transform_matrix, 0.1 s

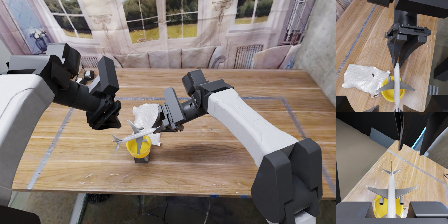R 430 71 175, -16 89 -42, 87 33 37, 12. L 401 178 255, 32 -64 -70, -94 -31 -15, 40. Camera 40 18 669, 69 2 -72, 2 -100 -1
right matrix: -0.469 0.869 -0.158 0.430 0.307 0.328 0.893 0.071 0.828 0.371 -0.421 0.175; gripper: 0.012
left matrix: 0.122 -0.939 0.320 0.401 -0.703 -0.310 -0.640 0.178 0.700 -0.147 -0.699 0.255; gripper: 0.040

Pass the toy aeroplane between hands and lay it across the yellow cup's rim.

right matrix: -0.331 0.936 -0.117 0.431 0.288 0.218 0.932 0.073 0.899 0.275 -0.342 0.175; gripper: 0.000
left matrix: 0.177 -0.941 0.289 0.393 -0.651 -0.332 -0.683 0.207 0.738 -0.067 -0.671 0.247
